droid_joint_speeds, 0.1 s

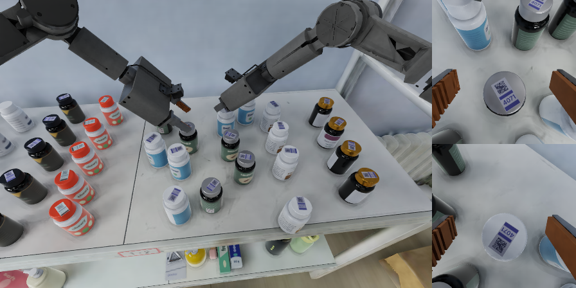R joints 28 90 -39 106 59 -14, 627 -26 122, 40 50 -76, 78 -62 0, 66. L joints -33 79 -51 -128 72 45, 567 78 117, 7 -64 -76, -99 -11 0, 66. Base. Head 0 49. Camera 185 1 453, 66 0 -75, 1 -100 0

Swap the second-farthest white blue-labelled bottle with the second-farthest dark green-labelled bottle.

[-0.11, -0.02, -0.05, -0.07, -0.09, 0.01, 0.03, 0.11, -0.04, -0.08, 0.07, -0.09, 0.00, 0.03, 0.000, 0.000, 0.00, 0.00, 0.00]
